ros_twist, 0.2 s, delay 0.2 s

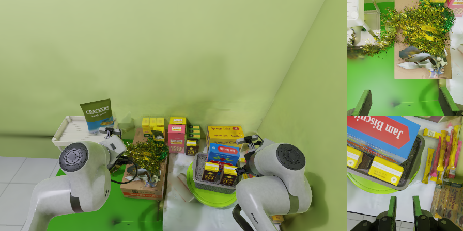R 344 -243 368, 39 -4 -92, 25 -96 15, 27. L 351 302 401, 50 1 -87, -1 -100 -2, 90. Camera -44 60 1073, 70 1 -71, 3 -100 1

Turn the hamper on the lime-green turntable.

right_twist: {linear: {x: -0.015, y: 0.123, z: -0.057}, angular: {x: -0.37, y: 0.20, z: 0.58}}
right_gripper: {position: 0.000}
left_twist: {linear: {x: 0.000, y: 0.000, z: 0.000}, angular: {x: 0.00, y: 0.00, z: 0.00}}
left_gripper: {position: 0.090}
